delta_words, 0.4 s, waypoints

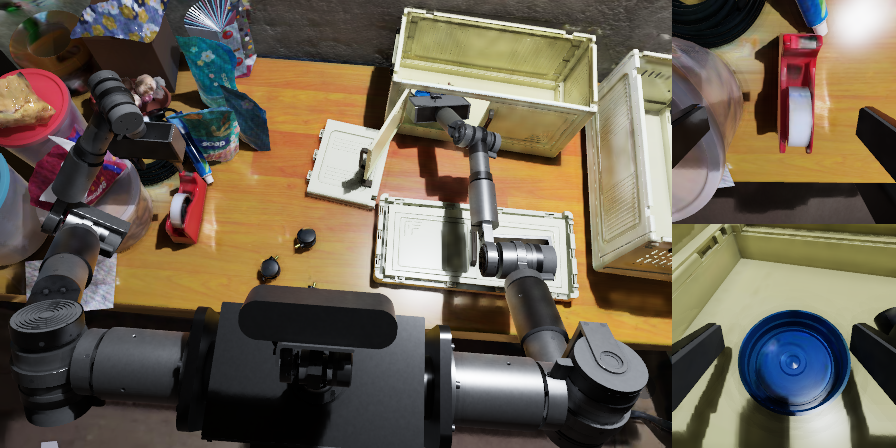R 275 1196 855, -15 58 80, 99 7 13, 72. L -387 1028 530, 1 100 -1, 100 -1 -8, 80. Camera 1236, 2 93 35, 100 -2 0

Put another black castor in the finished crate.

R right 16 up 42 near 40 tipaway 3 ccw 2 tipright 11 close 1 L right 0
